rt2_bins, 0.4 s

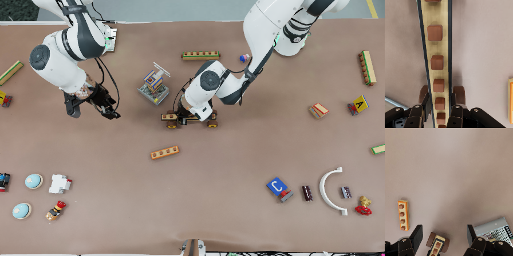R 469 -293 202, 0 26 -97, -91 -40 -10, 68. L 443 -52 69, -3 -37 -93, 100 2 -4, 31. Camera 861 37 1038, -35 -2 -94, -1 100 -2

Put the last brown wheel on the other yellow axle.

0 128 128 128 128 128 128 60 128 128 125 129 127 127 255
